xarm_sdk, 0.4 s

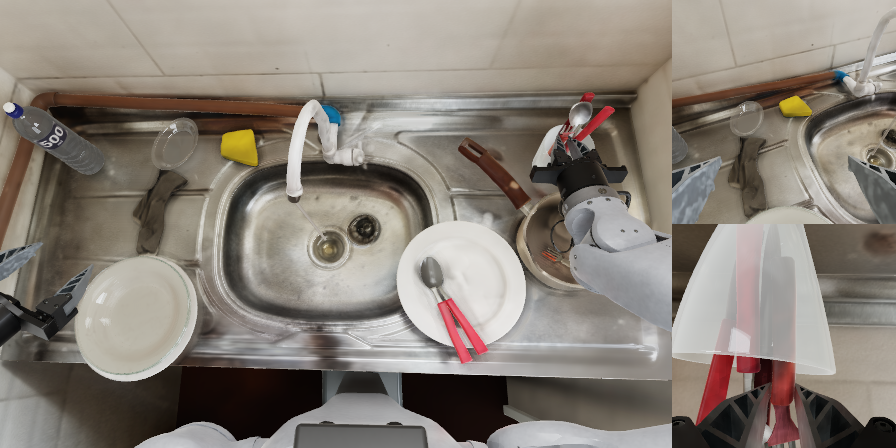R 492 -357 131, 90 -3 -43, 2 100 -3, 13. L 253 403 285, 76 -29 -58, -37 -93 -1, 83. Camera 157 1 837, 26 5 -97, 0 -100 -6
right.set_servo_cartesian([491.6, -356.8, 130.6, -176.4, 64.7, -178.1])
right.set_gripper_position(136)
left.set_servo_cartesian([252.8, 402.9, 284.9, -178.8, -54.8, -22.6])
left.set_gripper_position(850)

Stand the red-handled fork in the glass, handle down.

right.set_servo_cartesian([493.2, -356.5, 126.0, -176.1, 64.8, -177.7])
right.set_gripper_position(98)
